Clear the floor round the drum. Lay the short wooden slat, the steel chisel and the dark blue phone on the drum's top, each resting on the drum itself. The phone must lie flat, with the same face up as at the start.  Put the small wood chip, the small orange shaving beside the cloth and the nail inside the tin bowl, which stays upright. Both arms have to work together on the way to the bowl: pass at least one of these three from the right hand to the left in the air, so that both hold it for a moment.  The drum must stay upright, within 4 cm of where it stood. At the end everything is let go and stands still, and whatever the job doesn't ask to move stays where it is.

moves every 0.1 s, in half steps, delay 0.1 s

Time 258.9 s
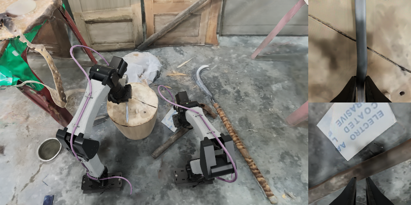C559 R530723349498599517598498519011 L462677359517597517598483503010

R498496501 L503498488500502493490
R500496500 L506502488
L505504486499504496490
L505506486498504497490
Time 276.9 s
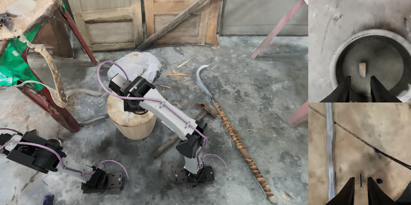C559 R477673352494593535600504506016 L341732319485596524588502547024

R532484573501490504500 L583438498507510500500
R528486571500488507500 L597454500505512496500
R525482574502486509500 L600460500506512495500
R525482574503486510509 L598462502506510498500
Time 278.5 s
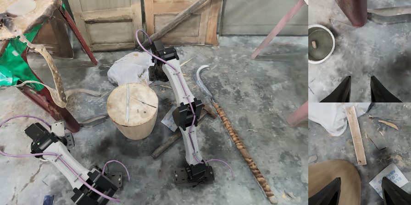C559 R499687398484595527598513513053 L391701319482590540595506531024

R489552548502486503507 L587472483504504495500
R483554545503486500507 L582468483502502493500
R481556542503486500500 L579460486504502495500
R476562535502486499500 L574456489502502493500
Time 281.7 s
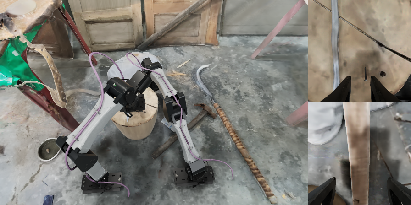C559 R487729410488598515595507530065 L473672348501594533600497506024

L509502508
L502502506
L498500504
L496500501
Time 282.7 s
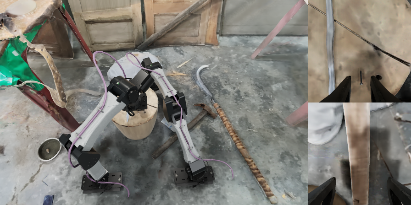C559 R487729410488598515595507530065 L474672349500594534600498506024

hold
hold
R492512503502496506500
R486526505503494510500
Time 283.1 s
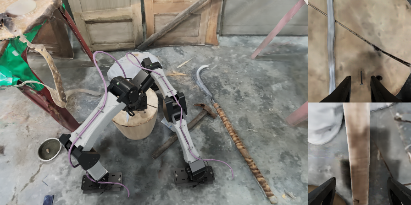C559 R487729410488598516595507530065 L474672349499594534600499506024

R485540504502494513500 L500508493496494501500
R483530508506494515500 L500514487493490500500
R484502515512496516500 L500516487494490502500
R487486520514496515500 L500524490490492500500
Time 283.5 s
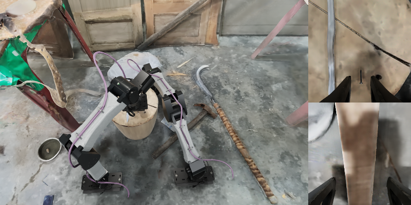C559 R487741408487598511594509532065 L475673349499594534600498508024

R488476521514498512500 L500530493488492501500
R492474519513498510500 L499528496490494500500
R494482509509498508500 L505528496492496499500
R496486505506498508500 L505526496493498498500
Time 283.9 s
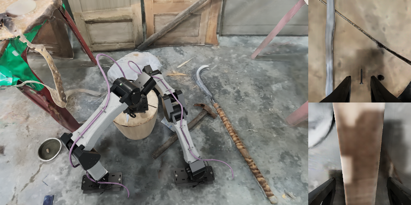C559 R486744410484598515594510533065 L474676348496595531599500512024

R496486505505500506500 L504524499495498496500
R496492505505500506500 L506520501
R498498504502500506500 L507516502500500493500
R498502501 L507514502500500493500
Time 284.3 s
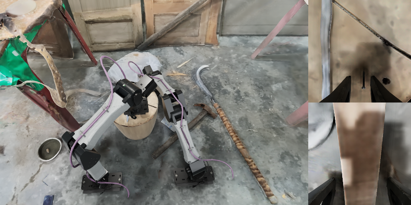C559 R485744410483597516594511534065 L474680347494596527599503512024

L506508501500500493500
L506508501
L506508501
L506508501
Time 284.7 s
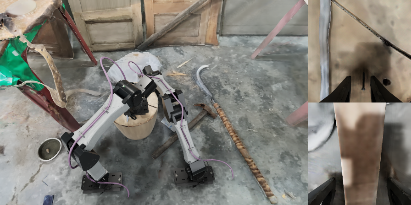C559 R485744411483597517594511534065 L474680347495596528599502512024

L506508501
L506508501
L506508501
L504508502
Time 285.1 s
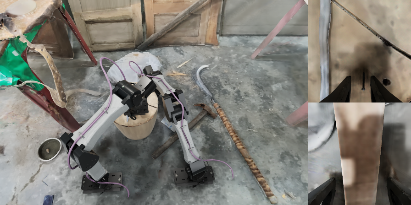C559 R485744411481597517593513534065 L474680347496596529599501512024

R500504497 L504508502
R500502497 L504506502
L504508502
L504508502
R500502497500498500460 L504508502499500498476
R500502497500500500460 L504508502499500498476
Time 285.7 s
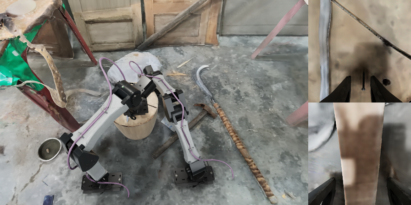C559 R486744411481597517593513534047 L474680347496596529599501512009

R498500497500500500460 L505506504499500498492
R498498497499500498466 L504508502
R498500497499500498466 L502508503
R499498498499500498466 L502506503
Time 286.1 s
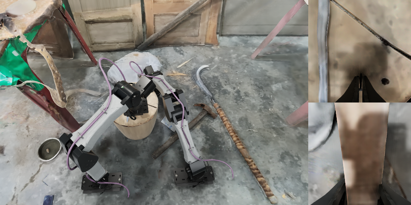C559 R486744411480596517593513534035 L474680347497596529599499512003

L502506503
L502506503
L502506503
L502506503
L502508503
R501500504 L502506503
R499500506 L502506503
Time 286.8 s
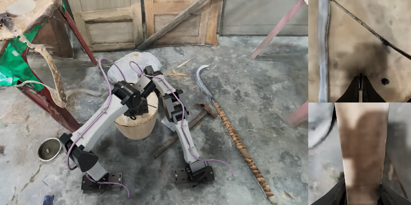C559 R486744410481597516593513533035 L474680347497596529599499512003

R499500506 L502508503
R499500506 L502506503
R499502506 L502508503
R499502506 L502506503
R499502506 L502506503
R499500506 L502506503
L502506503
L502506503
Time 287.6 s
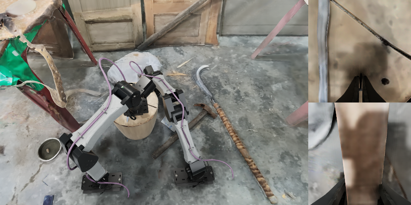C559 R486744411481597516593513534035 L474680347497596529599499512003

L502506503
L502506503
L502506503
L502488503501500502497
L502470503504500502497
L486452495511496502497
L466438485517494500497
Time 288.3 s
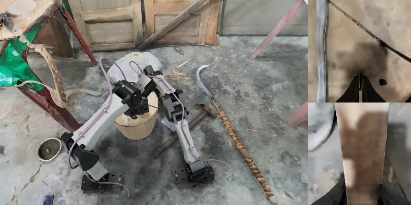C559 R486744411481597517593513534035 L475679348498596529599498512003

L436440468517492502497
L413440457520492503497
L399452451516492505497
L394466454515492506497
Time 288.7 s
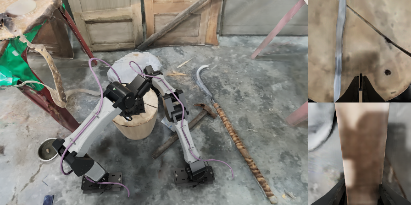C559 R486744411481597517593513534035 L469674344499594534599496515003

R499482498 L397478459513494508497
R499466498 L403486460512496509497
R503440498502498499490 L407490462513496508497
R506424495502494499490 L410494463515496506497
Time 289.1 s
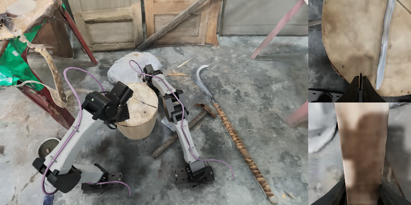C559 R485740412480596518593513534035 L452673336495593536598497520003

R518412487502492499490 L411502464516496505497
R524402482504492499490 L415508466516498505497
R532394473504492499490 L423514470516498505497
R541378475507494500490 L430520473516500505497
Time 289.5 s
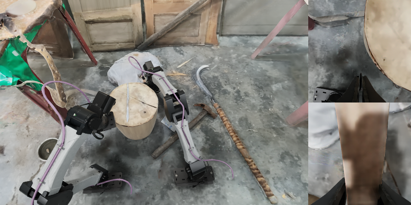C559 R486734411480596517592512536035 L440677330492592539597498525003

R546376471507496500490 L436528475516500505497
R548386464 L439532478516500505497
R548398457 L442534483518500507497
R549404451499498498490 L446538488518502507497
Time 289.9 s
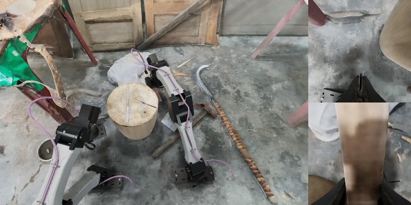C559 R491718410480595522592511537035 L428685324488590541595499531003

R546404448 L449540495517502510497
R544402445502498499490 L448542501516502511497
R541400442 L449540508514504512497
R537400440503500498490 L445540513512504513497
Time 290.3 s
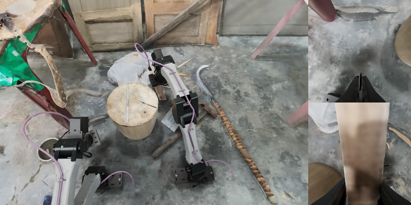C559 R497707405480596522592510537035 L418696319483588543593500537003

R536402438 L444536519512504513497
R535404437503500498490 L440532523511506514497
R532404436505502496490 L434526525510506513497
R529400436508502497490 L429522525508506514497
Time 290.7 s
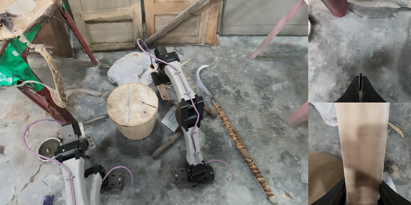C559 R501695398481596523593510537035 L409707318478589541591503542003

R524398432509504498490 L425518526504506512497
R517396430510504500490 L422516526503508510497
R509398428511506502490 L414510525504508509497
R502402426511508502490 L412508523504508509497
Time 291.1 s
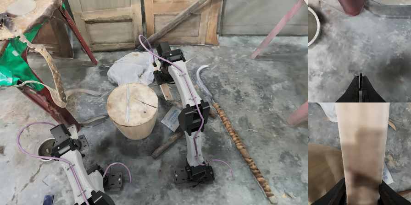C559 R504683391482595526593508535035 L397714319476590536589505546003

R490410420511510502490 L410502523504508509497
R485414419511512502490 L410500523503508508497
R476422418511514502490 L401490524504508509497
R473430420511516502490 L394480529506508511497
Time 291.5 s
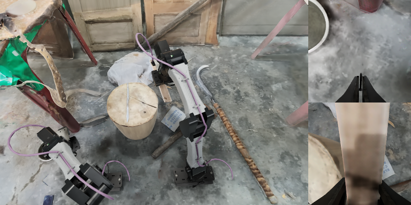C559 R501672382483593531594507533035 L385722318481593530588503548003

R464444422511518502490 L392480528507508512497
R461454424511522502490 L395484526506506511497
R456466428510524500490 L398492524503506508497
R455480433507526500490 L398498524502506506497
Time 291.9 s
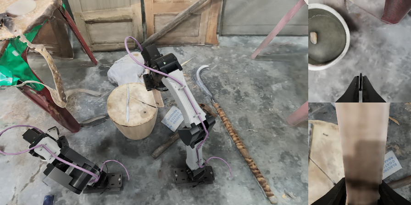C559 R492665371483591537596506528035 L371725319482594528587502549003

R456496438508528497490 L401504524501506504497
R459504441509530496490 L402510523499504506497
R474518455507534492490 L411518521497504502497
R488522471507536492490 L422522519496504501497
